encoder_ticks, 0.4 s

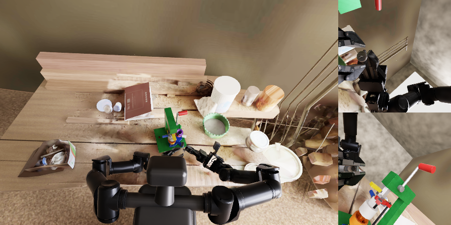R joints 119 -109 -61 -117 -109 -33 50, 338 -127 214, 36 90 26, 68 -7 -73, 12. L joints 143 143 90 -93 -9 -38 36, 319 -81 196, 34 -84 41, -65 -53 -55, 37. Camera -110 -7 1276, 56 0 -83, 4 -100 2
3406,811,1351,718,803,1675,2616,12,3676,3681,3076,992,1950,1619,2457,37

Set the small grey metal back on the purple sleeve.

3389,809,1346,745,817,1698,2609,0,3723,3647,3069,940,2017,1691,2473,38
